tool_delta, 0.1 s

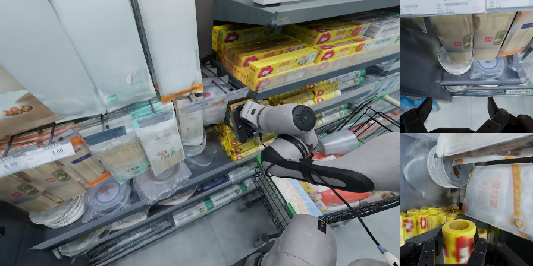R 159 526 554, -31 67 68, -28 -74 61, 48. L -514 449 80, -20 86 46, 92 0 39, 89. Camera 856, -1 74 68, 100 1 0

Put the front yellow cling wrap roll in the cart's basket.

R499497493501499499460
